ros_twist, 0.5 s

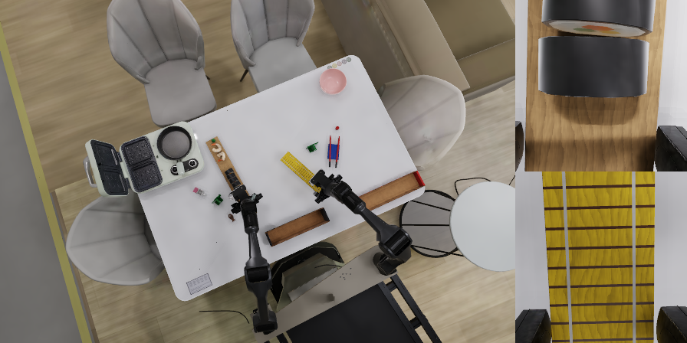R 405 -173 82, 22 7 -97, 39 -92 2, 54. L 498 165 19, 24 1 -97, 7 -100 0, 64. Camera 401 135 1497, 13 -5 -99, -42 -91 -1

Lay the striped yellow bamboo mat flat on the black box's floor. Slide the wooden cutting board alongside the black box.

right_twist: {linear: {x: -0.090, y: 0.021, z: 0.072}, angular: {x: -0.06, y: 0.02, z: 0.66}}
right_gripper: {position: 0.014}
left_twist: {linear: {x: 0.000, y: 0.000, z: 0.000}, angular: {x: 0.00, y: 0.00, z: 0.00}}
left_gripper: {position: 0.023}
